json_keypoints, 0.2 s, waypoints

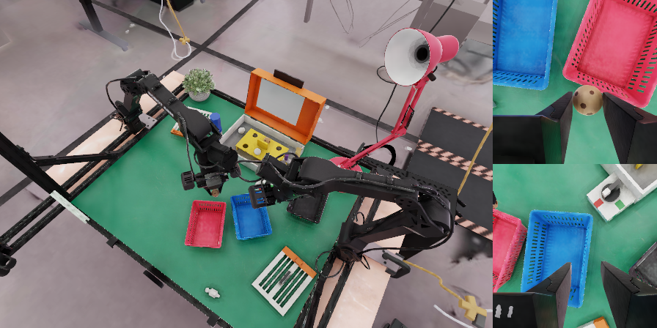R -22 -195 158, 11 39 -92, 77 -61 -17, 25. L -85 -21 111, -20 -24 -95, -77 64 0, 25. Camera -389 -344 914, 46 31 -83, 55 -83 0
{"right": {"points": [-35.2, -241.3, 268.0, -39.8, -180.9, 162.0, -4.9, -208.6, 154.3]}, "left": {"points": [-61.0, 7.8, 224.5, -102.1, -7.0, 110.5, -67.5, -35.9, 110.7]}}

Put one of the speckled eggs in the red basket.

{"right": {"points": [-35.4, -241.3, 267.9, -40.2, -180.9, 161.8, -4.9, -208.9, 154.1]}, "left": {"points": [-96.1, -0.2, 219.4, -136.4, -13.5, 105.3, -107.6, -41.6, 105.6]}}
